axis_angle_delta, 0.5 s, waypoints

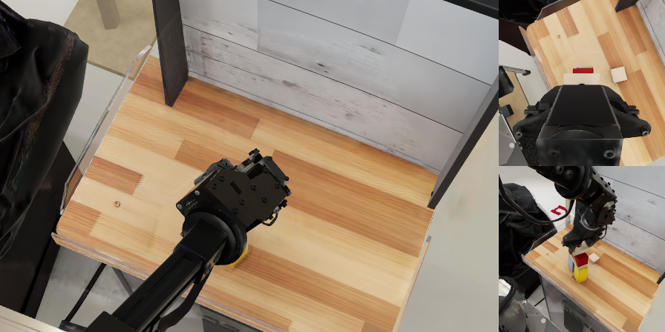R 237 7 135, 12 32 -94, 90 -43 -3, 43. Camera 2 -121 908, 35 14 -93, 37 -93 0

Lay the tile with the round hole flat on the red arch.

position: 0.1 -0.2 -0.4; rotation: -0.07 -0.25 -0.97 0.4; gripper: 0.0
